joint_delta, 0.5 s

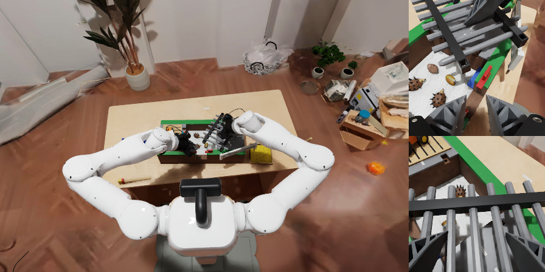R joints 5 -34 -16 -100 83 39 8, 504 -110 194, 40 47 -79, 78 -63 2, 65. L joints -10 -32 23 -116 -88 32 -6, 408 32 206, 26 -62 -74, -88 -47 8, 18. Camera -173 -20 1273, 52 0 -86, -4 -100 -2

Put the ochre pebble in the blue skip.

R453530543440698478197482 L532449446483312550740499
